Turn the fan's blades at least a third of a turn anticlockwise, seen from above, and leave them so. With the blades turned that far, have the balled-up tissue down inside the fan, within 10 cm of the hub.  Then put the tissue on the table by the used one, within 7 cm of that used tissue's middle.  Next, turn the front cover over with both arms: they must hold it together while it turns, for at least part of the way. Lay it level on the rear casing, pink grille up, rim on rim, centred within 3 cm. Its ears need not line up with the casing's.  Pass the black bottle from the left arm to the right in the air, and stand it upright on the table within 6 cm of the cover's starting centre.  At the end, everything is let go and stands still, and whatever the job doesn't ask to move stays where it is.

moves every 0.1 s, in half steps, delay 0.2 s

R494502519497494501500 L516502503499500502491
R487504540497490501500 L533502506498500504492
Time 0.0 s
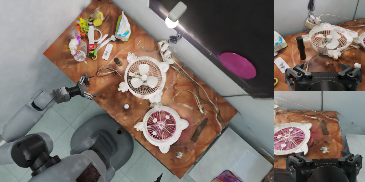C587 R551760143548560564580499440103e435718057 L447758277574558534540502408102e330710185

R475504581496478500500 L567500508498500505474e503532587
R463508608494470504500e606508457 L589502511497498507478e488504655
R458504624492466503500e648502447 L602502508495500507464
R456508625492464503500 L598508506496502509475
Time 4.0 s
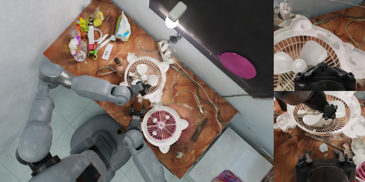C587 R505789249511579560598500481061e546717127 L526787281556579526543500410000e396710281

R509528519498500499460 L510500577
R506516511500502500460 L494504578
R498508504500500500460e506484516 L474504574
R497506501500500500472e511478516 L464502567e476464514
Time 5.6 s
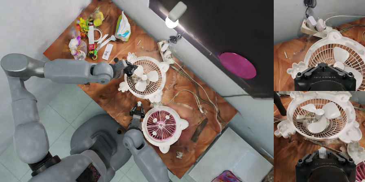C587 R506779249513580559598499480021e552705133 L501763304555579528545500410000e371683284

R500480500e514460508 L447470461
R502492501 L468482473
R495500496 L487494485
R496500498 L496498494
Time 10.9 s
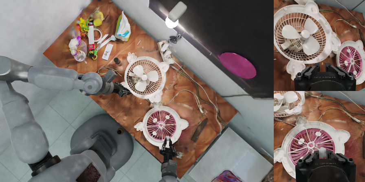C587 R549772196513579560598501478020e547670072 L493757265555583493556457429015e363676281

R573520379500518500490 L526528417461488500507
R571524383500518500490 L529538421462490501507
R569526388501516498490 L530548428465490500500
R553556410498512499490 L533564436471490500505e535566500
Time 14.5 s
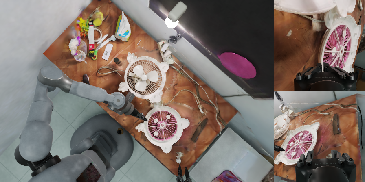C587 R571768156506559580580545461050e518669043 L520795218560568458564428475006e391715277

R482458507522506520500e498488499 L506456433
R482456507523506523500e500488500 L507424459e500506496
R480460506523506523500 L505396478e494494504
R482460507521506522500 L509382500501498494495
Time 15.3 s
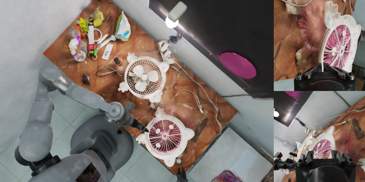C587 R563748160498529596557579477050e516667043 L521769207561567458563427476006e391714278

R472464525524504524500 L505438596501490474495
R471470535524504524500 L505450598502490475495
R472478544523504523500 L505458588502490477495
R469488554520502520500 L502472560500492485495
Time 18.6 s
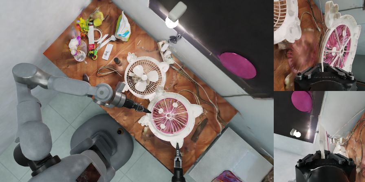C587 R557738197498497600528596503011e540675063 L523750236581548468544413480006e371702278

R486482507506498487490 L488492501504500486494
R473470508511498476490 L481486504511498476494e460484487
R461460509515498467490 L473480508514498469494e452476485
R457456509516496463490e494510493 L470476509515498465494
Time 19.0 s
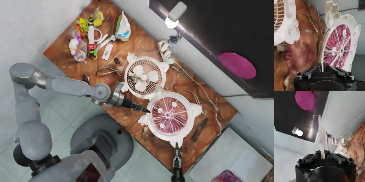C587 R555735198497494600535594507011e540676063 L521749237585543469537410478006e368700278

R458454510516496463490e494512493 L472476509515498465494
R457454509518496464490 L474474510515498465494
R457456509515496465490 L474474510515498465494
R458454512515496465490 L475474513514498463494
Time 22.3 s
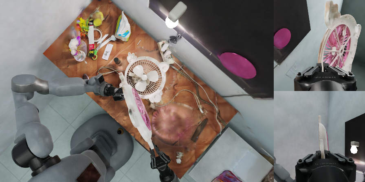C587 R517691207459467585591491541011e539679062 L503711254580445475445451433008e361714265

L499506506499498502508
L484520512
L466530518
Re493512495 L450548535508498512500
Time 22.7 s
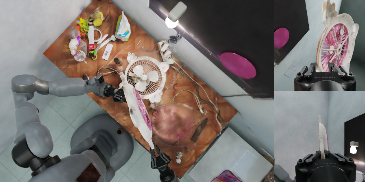C587 R517691207459467585591491540011e539679062 L502711253579444474443452433034e360713265

Re493514495 L440556546515496520500e456440507
R499512506499502493490 L448550553526494529500e454406519
R498522514500504485490 L459542548532496536500
R498538530502510475490 L465530550536496538500
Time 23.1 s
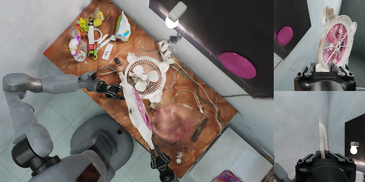C587 R517691208458468585591489540011e539681062 L491720258584454470448452429034e355703267

R496552540505514465490 L465534546535496540500
R494558543504514462490e506542520 L465534544535496540500
R494558543504514462490e503548519 L465532544536498538500
R497556542505516463490 L464534543533498539500
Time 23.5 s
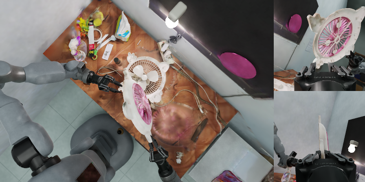C587 R516700214458476588589469533011e540684065 L484727267592486464462460417034e354673275

R495558541505514465490 L466534548533496539500
R494558543504514462490 L464534552534496537500
R495556546504516462490 L463532554535498535500e523414477
R494556543504516462490e497550523 L463534564533496534500e508436473
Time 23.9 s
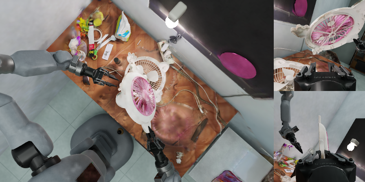C587 R514711221461483591581446525011e541691069 L477733275592516466471471409034e364644278

R492558542504514462490e493554525 L462530575532496532500
R494556543505514463490 L462530586528496530512
R493556545505514463490 L463530598525496527512
R493556545505516463490 L465532614522496520520e491516505
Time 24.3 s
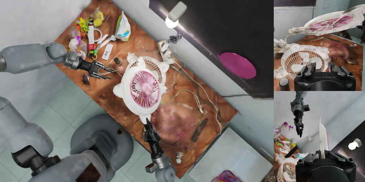C587 R513726231469493595560421514011e541701074 L469741288584549475478488403036e369629274

R491560544504516462490 L465532629518498514514e480542515
R488560541503514464490 L478536615514496508514
R488560541504514462490 L485546594512496507508
R488562541505512465490e481558538 L495544550505496502500
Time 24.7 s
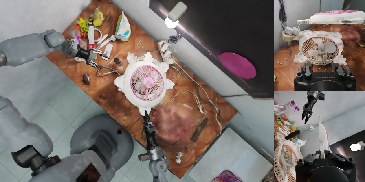C587 R512737240478498598536407506011e540710081 L462748308576562482479497402057e369631275

R488562541503512469490e476558540 L500534529
R494564539503512473490 L502516514
R491564535502510475490 L501504513
R486572527500506485490 L501498512
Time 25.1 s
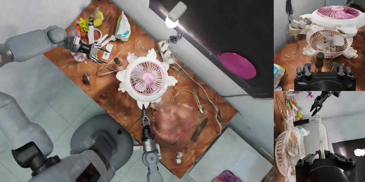C587 R511749248487500599511401501011e537720089 L461756315575564484480499402063e369639279

R486572522501504492490 L500500511
R488568517 L499500508
R490564513 L499500508
R491542509 L499500508
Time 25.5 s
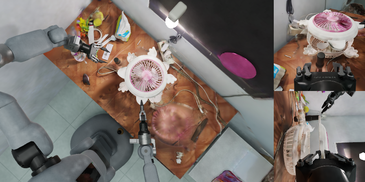C587 R509763254491500600501400500011e534728096 L461757316575564484480500402063e369639279

R495528507e484518506 L500498509
R497510503e487512501 L500498509
L501498507
R502496501 L500498504
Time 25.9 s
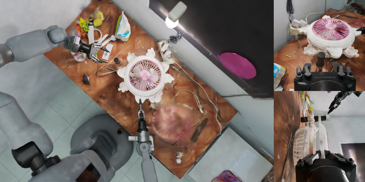C587 R507771255491501600500400501011e531732100 L461757316575564485480500402063e369639279

hold
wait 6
R499502502 L510508498
R498506499 L519518496
R498514499 L536536488499502502496
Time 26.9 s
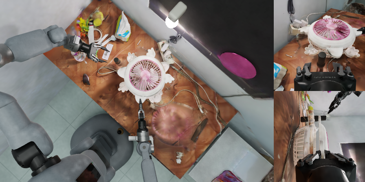C587 R507771255491500600500400500011e530732100 L461757317575564486481501402063e369640279

R499520497 L547548483
R496520498 L548544486498500499494
R495520498 L542540488
R495514498 L527528492500500500460
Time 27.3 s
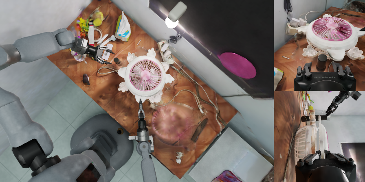C587 R508773255492500600500400500011e530733100 L469763315575565485480500402060e370646282

R497512497 L514516493500500500460
R496508498498498499524 L505508498502500501460
R496506498498498499524 L503504499500500500469
R496504498500498500520 L501504498500500500469
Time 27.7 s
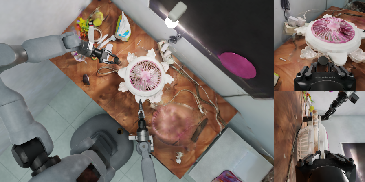C587 R507775255492500600500400500012e529733100 L474768314575564485481500402031e373650284

R497506497499500502506 L499506497499500502469
R501508483 L498484499
R501508468 L496462498
R508506442497500503500 L501412498e452472470
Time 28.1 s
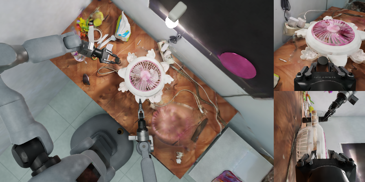C587 R507774255491499600500400499033e529733100 L475768314575564485481501402031e373650284

R510504423495500507500 L501382498e453448462
R517496427492504518500 L508366497
R521482442491508531500e492472433 L504370495
R527468459489510539508e491474441 L513388480
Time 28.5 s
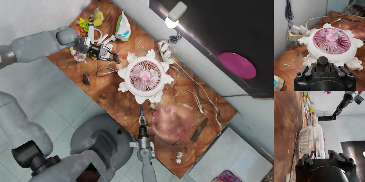C587 R509773244492500600505400500033e530729091 L474750314575565486481500402031e366641278

R530464467487512544508 L523404468
R530458472487512544510 L541434442e492466474
R527458473489512545507 L556454428500504500490e492480483
R528458471489512545509 L578478399
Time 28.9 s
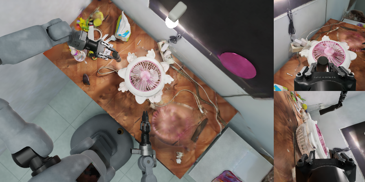C587 R515768236499506600530405506039e529724081 L477729312575565486481500402031e366627271

R528458471488512547506 L590494387
R530456472486512546508 L592508370498506499490
R527458473487510544505 L592512370498506499490e530524531
R529456474490510543508e496466465 L594510371e543526536
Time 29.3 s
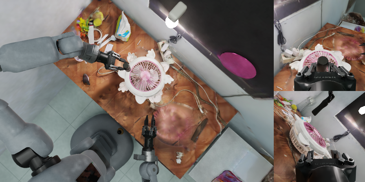C587 R522759230506517598565425509050e530716072 L493724293575565486481501402031e368625271

R534456473489512545506e495466467 L595508369
R532456473489514545508 L594510371498506499490
R530456472487512544506 L593512373499506502490
R529456474487510544508 L593512375e622496521
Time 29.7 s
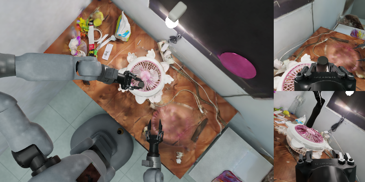C587 R529751225507528596588452507058e530708065 L513726269575564485480501402031e380627277

R535452474490512543506 L593510373e624504516
R532458477490512537507 L581510387498506499490
R529464480492510534505 L575506400499506497490
R517474486494506524500 L554504438
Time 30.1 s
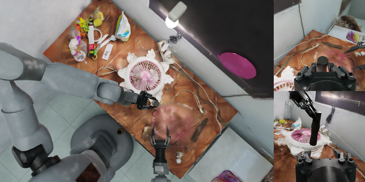C587 R535742220505538592599485501067e531700061 L532728245574565484479500402031e404625280

R513484490496502514500 L535500461
R504494495498500505500e497502497 L516498488
R505500498 L507498494
R498504499
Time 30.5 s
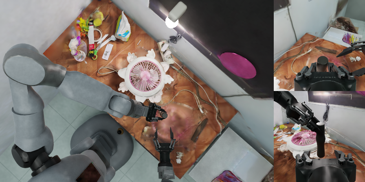C587 R538737217503542591600499497070e531696060 L541729233574565483477500403031e419624279

R496504498
R497504497
R499504497
hold
hold
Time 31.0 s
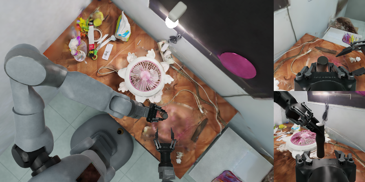C587 R539737217503542591600499497070e531697060 L541729233574565483477500403031e420624279

hold
R500510515
R499520532
R497532556
R499538572
R501534568501500503493
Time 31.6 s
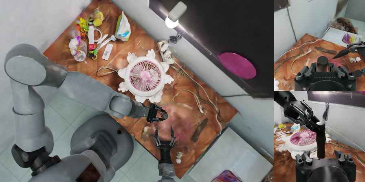C587 R539740222503543590600499497070e532702064 L542729233575564483477500403031e420624279

R501528557501500503493
R502520536499500502460
R499512522500500500460
R500506509500500500460e511492509
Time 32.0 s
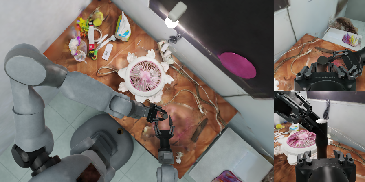C587 R539746234502542591600500497060e534714075 L542729233575564483477500403031e420624279

R500504504500500500464e514486504
R499504502498500499465
R499504502498500499465
L500498496
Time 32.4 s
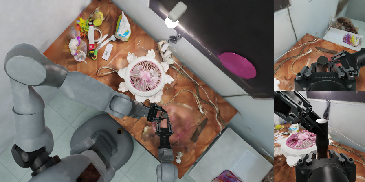C587 R539747236502542591600500497036e535714077 L542729234575564483477501403031e420624279

L500498496
L500500496
L500500496
L500498496
L500498496
L500498496
L500498496
L500498496
L500498496
L500498496
L500498496
L500498496
L500498496500502500539
L500496496500500500539
L498498499500500500534
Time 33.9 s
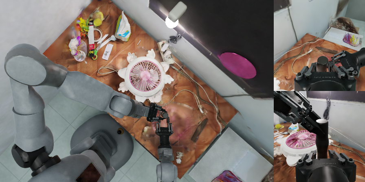C587 R539747236503542591600500497036e536714077 L542729234574564483477500403033e420624279

R500494500 L496506514501498503515
R500494500e510486498 L487498520
R500494500e510484498 L478488530
R503510484 L456472535
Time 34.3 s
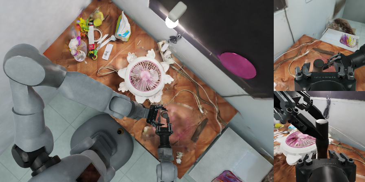C587 R539748236503543590600500497036e536714077 L541727231574564480475499403068e418623278

R505524469502504501490 L440460541
R509560434499508502490 L441456539
R508582412499510502490 L444462537
R510606408497510501490 L461478529
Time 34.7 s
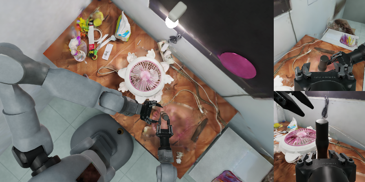C587 R540751232505542591600500495036e535710073 L533719236574564480475499403069e404622279

R510614419497508501490 L477490523
R505618450497504501490 L488502517e481512504
R503618477e471550507 L495506515e491510505
R498580495e475548511 L498508514
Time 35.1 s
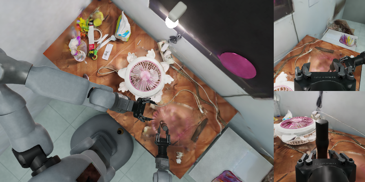C587 R542768217509541591599500490036e530706064 L526714238574564480475499403069e392622278

R503544497 L498508514
R506514501 L498508514
R502508501 L498508514
L498508514
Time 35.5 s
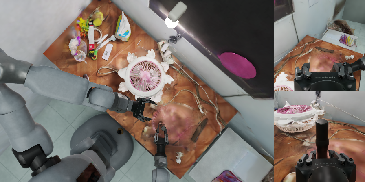C587 R542785214510543590599500489036e526714066 L526713239575564480475499403069e391623278

L500506511
R499502497499500502531 L500504509
R499502497499500502531 L499502506
R499502497500500500527 L500502504
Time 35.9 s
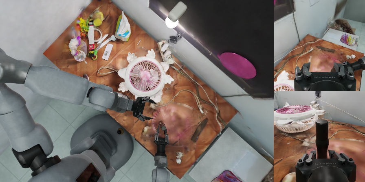C587 R542786215510542590599500489037e526714066 L526714240574564482476500403069e391623278

R501500498500500500510
hold
hold
hold
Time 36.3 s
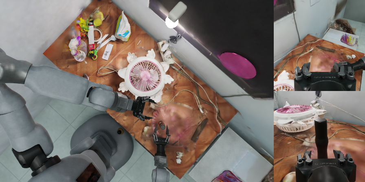C587 R542786214510542590599501489064e526714065 L526714240574564482476500403069e391623278

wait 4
R499490482
R496482465
R491462432
R486444413
R488434418
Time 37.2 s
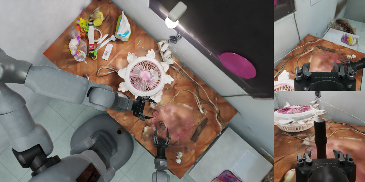C587 R542783209510542590599501489065e526708062 L526714240574564482477500403069e391623278

R487430435
R489446460
R493466475
R495482491
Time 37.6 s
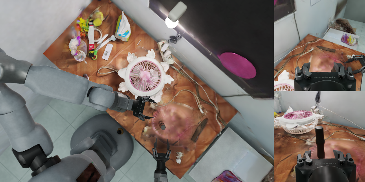C587 R541771194510542590599501489065e526689052 L526714240574564482477500403069e391623278

R497492497
hold
hold
hold
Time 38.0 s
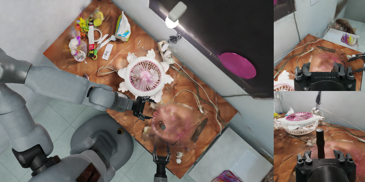C587 R540768192510542590599501489065e526684051 L526714240574564482477500403069e391623278

hold
hold
hold
hold
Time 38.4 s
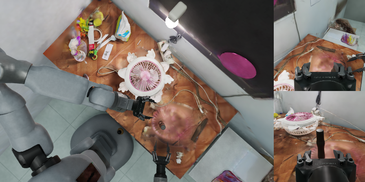C587 R540768192510542590599501489065e526684051 L526714240574564482477500403069e391623278

hold
hold
hold
hold
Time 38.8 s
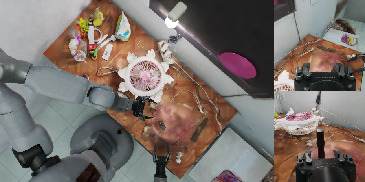C587 R540768192510542590599501489065e526684051 L526714240574564482477500403069e391623278

hold
hold
hold
hold
